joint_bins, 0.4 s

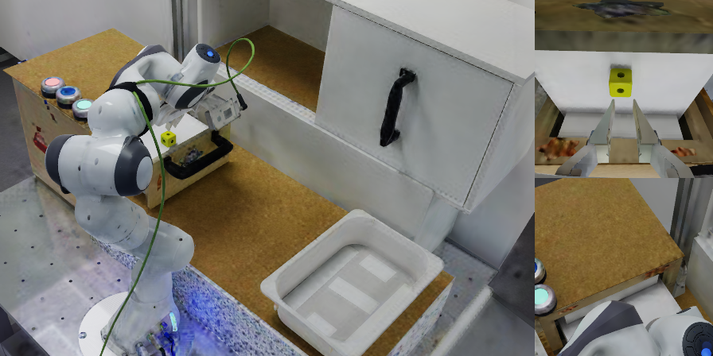R joints 16 -34 10 -143 33 117 -33, 329 273 194, -1 45 -89, -100 -2 1, 22. Camera -614 -856 1267, 59 47 -66, 66 -75 6

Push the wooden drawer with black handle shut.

116 119 123 131 98 107 126 0
